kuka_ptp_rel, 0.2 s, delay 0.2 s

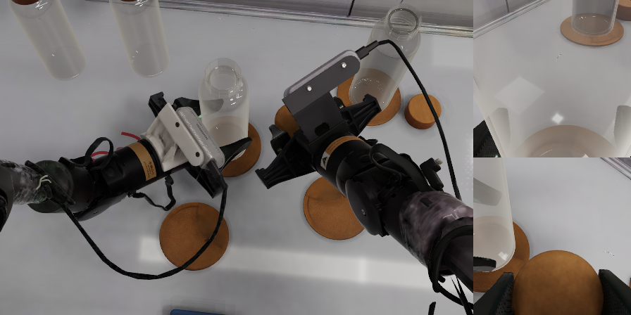R joints 30 99 -53 0 1 -12, 391 -80 143, 61 37 -70, 62 -77 13, 48. L joints -27 125 -51 28 -53 -7, 408 6 75, 59 -73 -34, -78 -63 0, 62. Camera 68 -36 855, 35 3 -94, 9 -100 0

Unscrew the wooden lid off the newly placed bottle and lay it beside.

R: PTP_REL {A1 -3.34, A2 4.02, A3 0.40, A4 -18.90, A5 -6.60, A6 14.80}
R: GRIP(34.8)
L: GRIP(45.0)
